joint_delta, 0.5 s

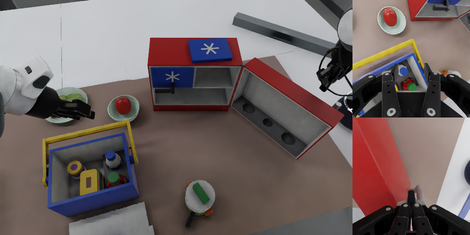R joints 27 -9 -40 -106 -8 95 -20, 483 -555 298, -7 -1 -100, 16 -99 0, 0. L joints -49 -12 27 -116 -20 124 11, 540 176 307, 20 -44 -87, -39 -85 34, 51. Camera 135 9 834, 54 -13 -83, -23 -97 0

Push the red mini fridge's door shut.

R495502493454504556481499 L502536502530502496500499
